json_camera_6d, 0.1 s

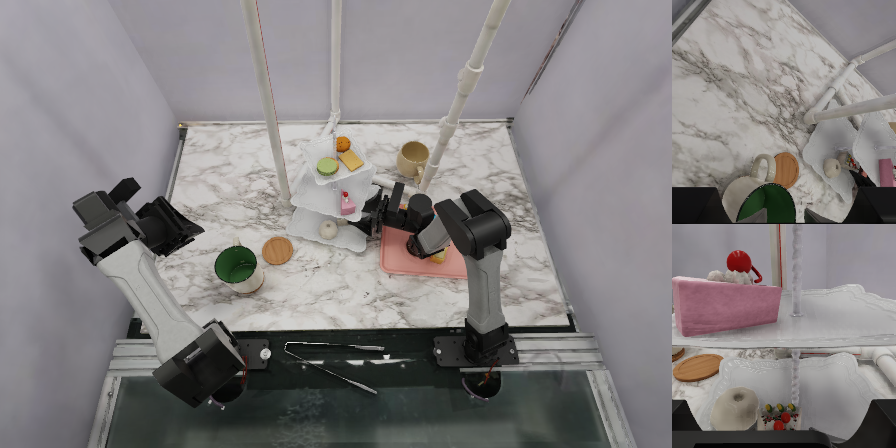R 52 -23 1065, -95 -25 19, 31 -82 48, 46. L -308 24 809, 22 -26 94, 77 -55 -33, 32. Camera 961, 0 -49 -87
{"right": {"position": [0.052, -0.023, 1.065], "rotation": [-0.038, -0.511, -0.859, 0.313, -0.822, 0.475], "gripper": 0.046}, "left": {"position": [-0.308, 0.024, 0.809], "rotation": [-0.605, -0.793, -0.080, 0.766, -0.551, -0.330], "gripper": 0.032}}

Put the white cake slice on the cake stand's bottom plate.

{"right": {"position": [0.058, -0.026, 1.050], "rotation": [-0.031, -0.504, -0.863, 0.311, -0.825, 0.471], "gripper": 0.045}, "left": {"position": [-0.308, 0.024, 0.809], "rotation": [-0.603, -0.793, -0.082, 0.767, -0.549, -0.331], "gripper": 0.032}}
